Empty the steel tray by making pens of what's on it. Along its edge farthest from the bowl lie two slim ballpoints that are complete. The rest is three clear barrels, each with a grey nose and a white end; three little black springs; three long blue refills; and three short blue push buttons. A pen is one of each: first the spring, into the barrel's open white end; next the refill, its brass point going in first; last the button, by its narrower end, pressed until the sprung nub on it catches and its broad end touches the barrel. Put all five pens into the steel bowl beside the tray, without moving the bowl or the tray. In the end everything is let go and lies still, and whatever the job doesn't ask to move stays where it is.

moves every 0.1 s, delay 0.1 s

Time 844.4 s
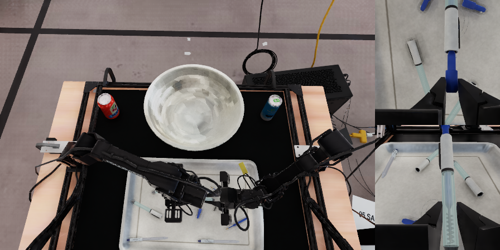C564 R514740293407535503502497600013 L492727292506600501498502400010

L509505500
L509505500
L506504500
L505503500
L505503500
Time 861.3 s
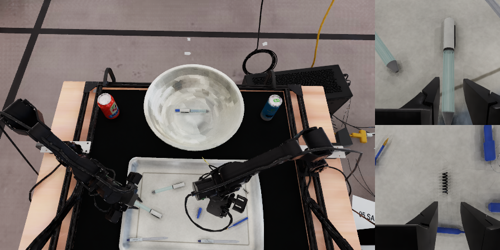C564 R527749291494598481410503544021 L457749287559576473457501410021

R500509496 L504507499
R500508498 L501508500
R500509500 L500509501
R500507500 L500507500
R500506500 L500506500
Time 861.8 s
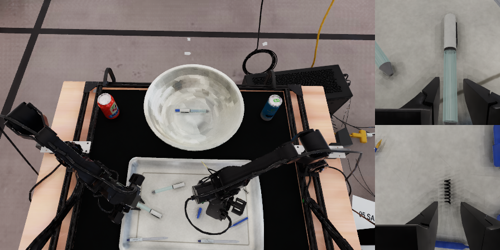C564 R527753289494598481410503544021 L459752287559576472457501410021

R500507500 L500507500
R501508500 L500507501
R501504501 L500504501
R501503501
R501503500500499499479 L499501501500501500478
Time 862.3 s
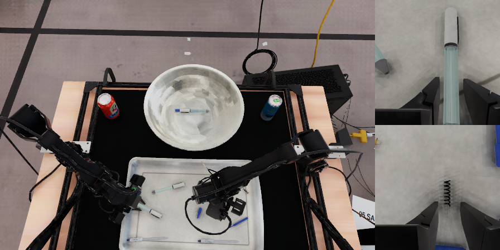C564 R527755289493598481410502544021 L459754287559576472457501410021

R501503500500499499479 L499501501500501500478
R502504500500500499490 L500501500500500500487
R502500498500499500496 L500501500500500501487
R502501500 L500500500500500500487
R502502501
